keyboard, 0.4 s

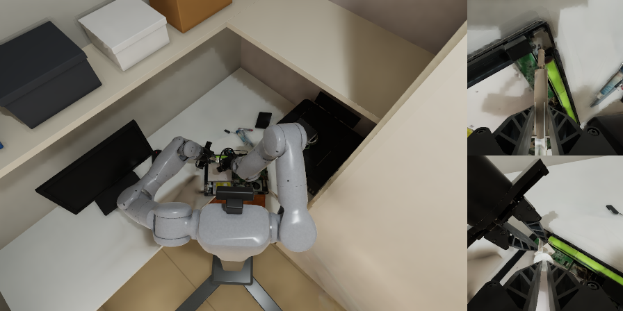R -53 1189 597, -48 71 51, 79 10 61, 4. L -89 1240 628, 50 85 17, 33 -36 87, 13. Camera 1317, 0 88 47, 100 0 0

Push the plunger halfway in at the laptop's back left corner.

R> a6 f8 w5 x1 L> a1 x13
